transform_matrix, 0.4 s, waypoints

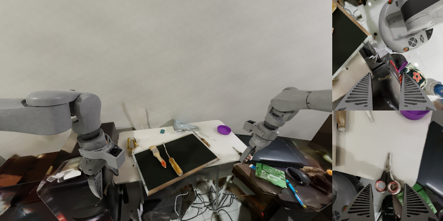R 568 -437 17, 12 6 -99, 45 -90 0, 85. L 348 241 124, 0 0 -100, -94 34 0, 80. Base. Camera 45 27 615, 87 -1 -50, -1 -100 1
right matrix: 0.887 0.446 0.122 0.568 0.442 -0.895 0.062 -0.437 0.137 -0.001 -0.991 0.017; gripper: 0.085
left matrix: -0.341 -0.940 0.002 0.348 -0.940 0.341 0.000 0.241 -0.001 -0.002 -1.000 0.124; gripper: 0.080
base: 0.000 0.000 0.000

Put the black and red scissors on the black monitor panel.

right matrix: 0.883 0.453 0.125 0.570 0.447 -0.892 0.069 -0.436 0.143 -0.006 -0.990 0.017; gripper: 0.046
left matrix: -0.341 -0.940 -0.001 0.349 -0.940 0.341 0.001 0.242 0.000 0.001 -1.000 0.124; gripper: 0.082
base: 0.000 0.000 -0.001
